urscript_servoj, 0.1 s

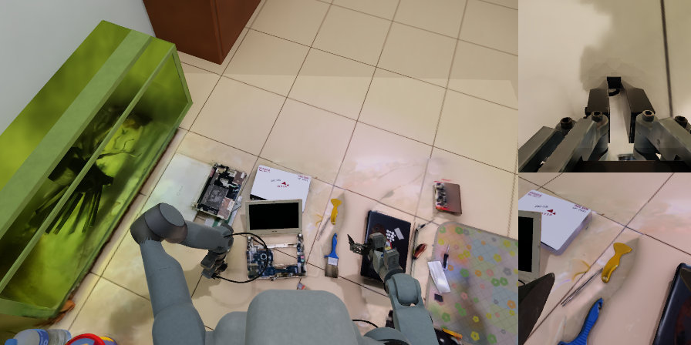R joints -95 57 39 107 26 -20 -15, 417 -321 244, 78 23 -58, 28 -96 -2, 101. L joints -10 -65 117 -77 51 -35 20, 270 259 36, -28 14 -95, 46 89 -1, 11. Camera 55 53 1538, 42 2 -91, 3 -100 -1
servoj([-1.6569, 0.9884, 0.6777, 1.8676, 0.4605, -0.3480, -0.2695]) # right
rq_move(0) # right
servoj([-0.1774, -1.1299, 2.0498, -1.3457, 0.8948, -0.6171, 0.3458]) # left
rq_move(229) # left

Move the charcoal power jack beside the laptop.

servoj([-0.1771, -1.0480, 1.9976, -1.3612, 0.6758, -0.5540, 0.4320]) # left
rq_move(255) # left
